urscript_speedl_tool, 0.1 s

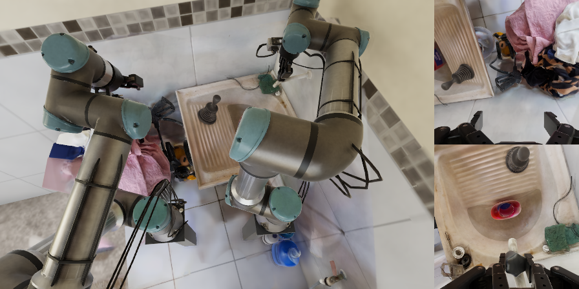R 261 690 678, 0 100 0, 1 0 100, 31. L -314 568 509, -3 87 49, -100 0 -7, 87. Camera 991, -1 89 46, 100 1 0

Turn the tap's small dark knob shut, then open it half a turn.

speedl(in_tool([0.000, 0.000, 0.000, 0.01, -0.01, 1.75]), a=5) # right
rq_move(254) # right
speedl(in_tool([0.000, 0.000, 0.000, 0.00, 0.00, 0.00]), a=5) # left
rq_move(0) # left
